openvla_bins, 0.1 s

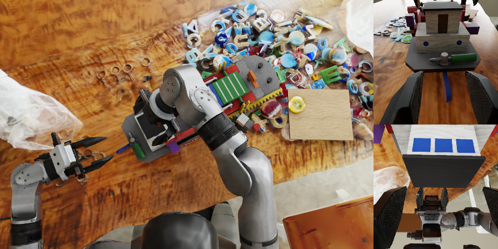R -89 4 712, -47 45 76, 49 85 -20, 76. L -184 55 748, 89 -35 29, 41 89 -19, 40. Camera 846, 0 -23 -97

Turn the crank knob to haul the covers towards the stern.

130 127 123 128 121 135 238 128 128 128 128 128 128 125
